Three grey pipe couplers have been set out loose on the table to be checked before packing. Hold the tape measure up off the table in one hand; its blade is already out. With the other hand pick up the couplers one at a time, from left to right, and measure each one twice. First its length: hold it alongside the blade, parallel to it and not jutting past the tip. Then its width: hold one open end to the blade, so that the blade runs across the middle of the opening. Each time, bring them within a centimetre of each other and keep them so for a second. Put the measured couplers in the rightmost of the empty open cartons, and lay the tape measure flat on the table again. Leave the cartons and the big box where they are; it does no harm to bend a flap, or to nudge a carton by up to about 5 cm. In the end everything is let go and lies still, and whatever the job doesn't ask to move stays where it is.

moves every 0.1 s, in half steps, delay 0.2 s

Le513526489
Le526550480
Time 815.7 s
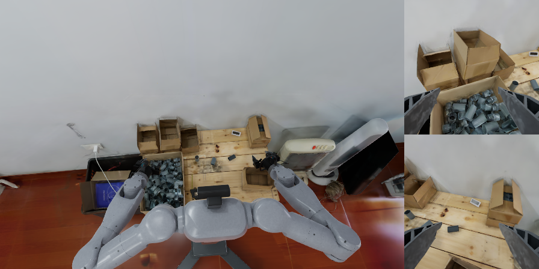C562 R577801378474557578595500532078e624736261 L429802368516557580598501480079e400742243

L500496502e534562477
L500494504e536562481
L500496504
L502496504
hold
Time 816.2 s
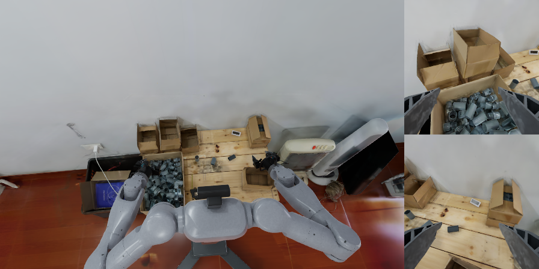C562 R577801378474557578595500532078e624736261 L429801368516557580598500480079e405751240

hold
hold
hold
hold
hold
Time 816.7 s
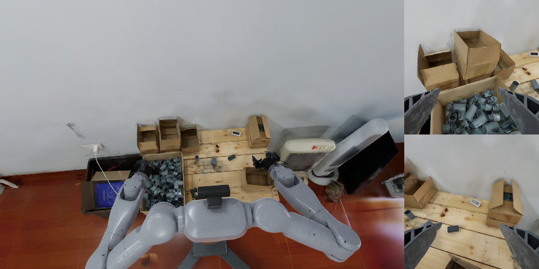C562 R577801378474557578595500532078e624736261 L429802368516557580598501480079e406752239

hold
hold
Le517524493
Le533548491
L500496502e543558490
Le547562494
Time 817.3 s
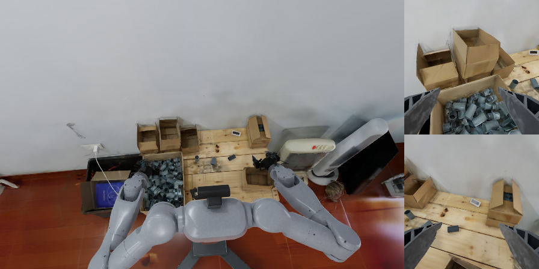C562 R577801378474557578595500532078e624736261 L429802367516558580598501479079e408755239

Le538548498
hold
hold
hold
hold
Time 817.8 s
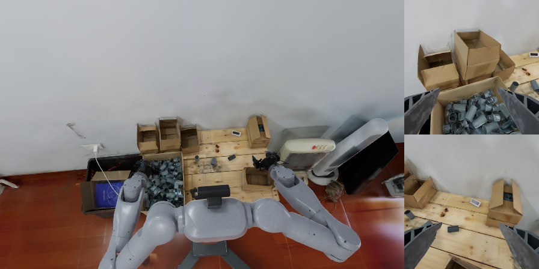C562 R577801378474557578595500532078e624736261 L429802368516557580598501480079e413762238

hold
hold
hold
hold
hold
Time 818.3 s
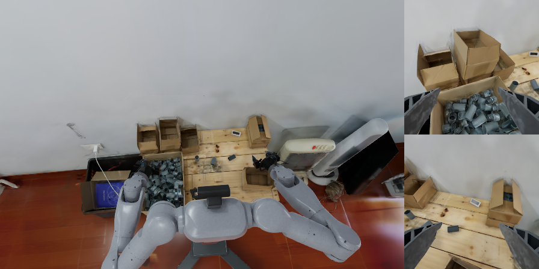C562 R577801378474557578595500532078e624736261 L429802367516557580598501480079e415765238

hold
Le520522502
Le540544504
L500496504e550554507
Le553554511
Le555552511
